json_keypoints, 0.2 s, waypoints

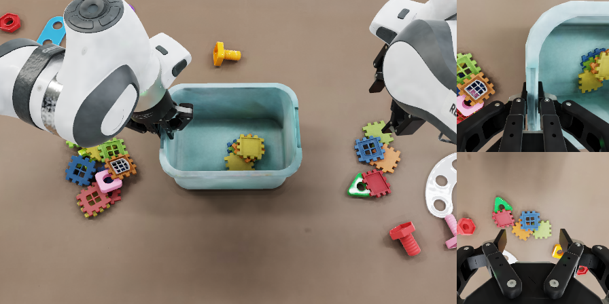R 524 -249 168, -4 8 -100, 98 19 -2, 77. L 489 130 101, 1 -12 -99, 7 -99 12, 14. Camera 150 0 856, 38 2 -93, 6 -100 1
{"right": {"points": [528.7, -258.1, 287.1, 476.5, -257.9, 168.5, 572.1, -239.4, 166.5]}, "left": {"points": [487.5, 144.4, 219.9, 490.3, 113.0, 102.9, 487.9, 146.9, 98.7]}}

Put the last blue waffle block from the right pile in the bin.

{"right": {"points": [519.1, -286.2, 289.2, 470.0, -286.3, 169.3, 565.4, -267.1, 169.8]}, "left": {"points": [487.5, 143.1, 220.4, 489.3, 120.0, 102.2, 488.1, 140.0, 100.0]}}
